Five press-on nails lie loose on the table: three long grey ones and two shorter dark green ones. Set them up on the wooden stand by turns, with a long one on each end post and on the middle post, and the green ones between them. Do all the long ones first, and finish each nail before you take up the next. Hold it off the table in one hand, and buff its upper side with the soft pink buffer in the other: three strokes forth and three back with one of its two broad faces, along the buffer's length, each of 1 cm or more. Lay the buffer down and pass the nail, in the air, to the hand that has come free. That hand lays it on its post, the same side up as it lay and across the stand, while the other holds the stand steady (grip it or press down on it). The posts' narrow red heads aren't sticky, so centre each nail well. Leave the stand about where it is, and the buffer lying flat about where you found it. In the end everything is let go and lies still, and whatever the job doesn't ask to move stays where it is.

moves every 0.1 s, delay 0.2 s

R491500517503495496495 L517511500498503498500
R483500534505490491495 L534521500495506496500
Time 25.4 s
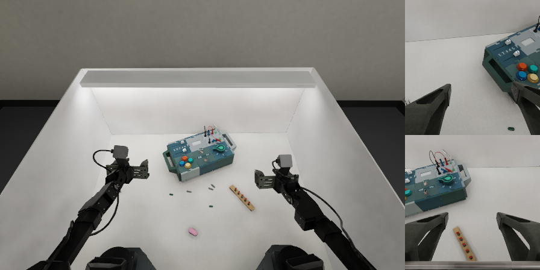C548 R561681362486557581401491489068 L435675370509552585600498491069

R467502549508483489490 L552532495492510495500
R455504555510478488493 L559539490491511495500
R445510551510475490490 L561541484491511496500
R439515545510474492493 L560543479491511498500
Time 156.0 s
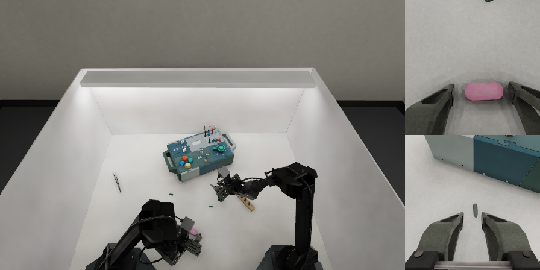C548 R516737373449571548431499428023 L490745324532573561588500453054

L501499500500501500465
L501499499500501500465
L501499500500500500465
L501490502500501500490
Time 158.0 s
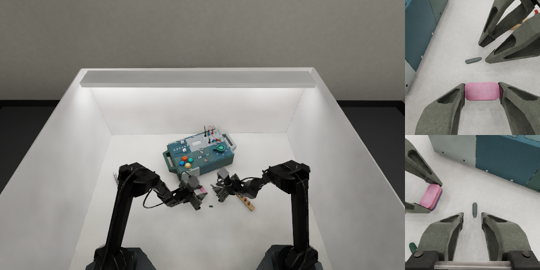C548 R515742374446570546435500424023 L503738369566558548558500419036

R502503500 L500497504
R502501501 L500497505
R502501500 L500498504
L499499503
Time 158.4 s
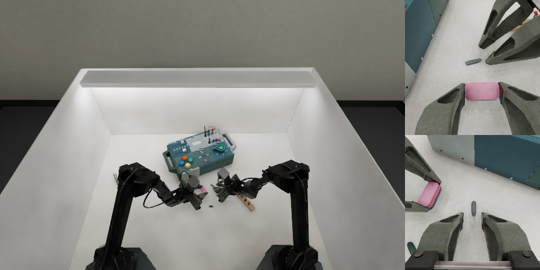C548 R516743374446571546435499424023 L504737369567557548558500419036

hold
hold
hold
R497501501
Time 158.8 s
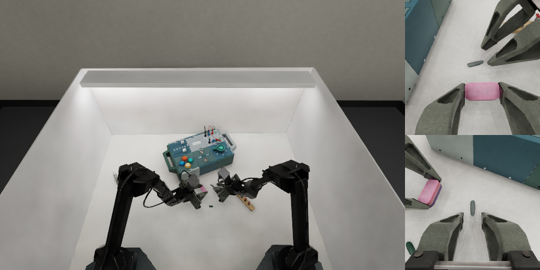C548 R516743374446571546435499424023 L504737370567557549559501419036

R495502503500501500500
R493502504
R492503504500502500500
R491504502
R494505500
R495503499
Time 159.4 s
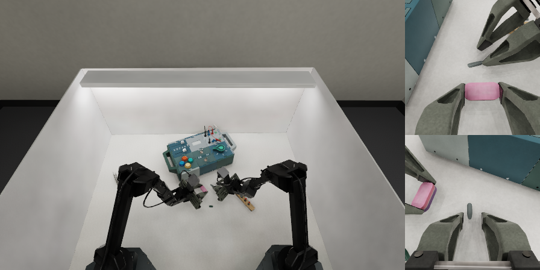C548 R515744376448571547432499426023 L504737370567557549559500419036

R496501499
R495500498
R495499498
R495499498
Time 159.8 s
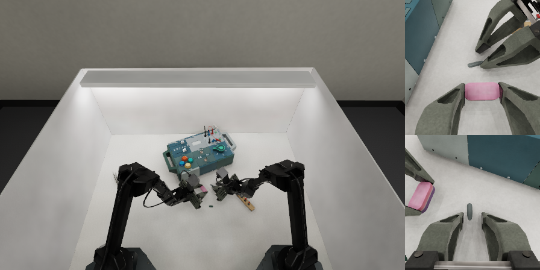C548 R515745377448571547432499427023 L504737370567557549559500419036

R495499498
R497499499
R498499499
hold
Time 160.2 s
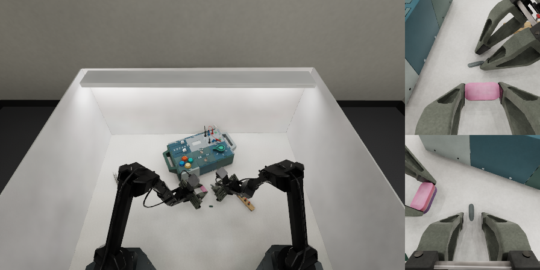C548 R514745376448571547433499426023 L504737370567557549559500419036

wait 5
R500500500
R500502500
R500503500
R499504500
R500506500
R500505500
